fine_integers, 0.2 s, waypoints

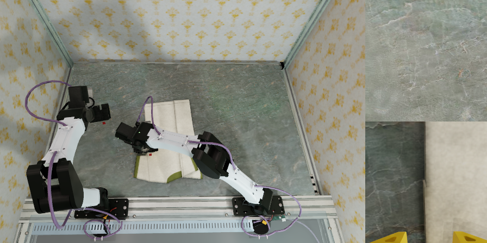R 254 146 31, 30 4 -95, 10 -99 -1, 30. L 353 359 146, 55 14 -82, 21 -98 -3, 93. Camera -135 22 987, 47 -3 -88, -2 -100 3
25379,14598,3052,-30743,-1566,-4727,3010,35347,35913,14618,-28990,-2864,-8954,9300

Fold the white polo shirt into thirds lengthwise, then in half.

24913,14249,2181,-30987,-2064,-4577,3008,35320,35906,14630,-28977,-2867,-8941,9300
